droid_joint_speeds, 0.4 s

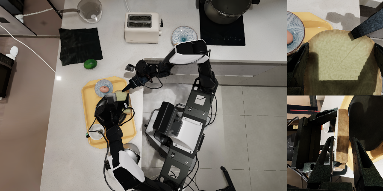R joints 28 96 -47 -42 22 59, 403 -76 164, 54 75 -37, -8 -39 -92, 23. L joints -38 115 -94 6 -21 19, 418 -43 159, 24 -81 -53, -89 -41 22, 84. Camera 237 52 1011, 7 -16 -98, -92 -40 0

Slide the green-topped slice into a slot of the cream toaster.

[0.03, 0.09, -0.09, 0.00, -0.03, 0.00, 0.78, 0.00, 0.00, 0.00, 0.00, 0.00, 0.00, 0.21]
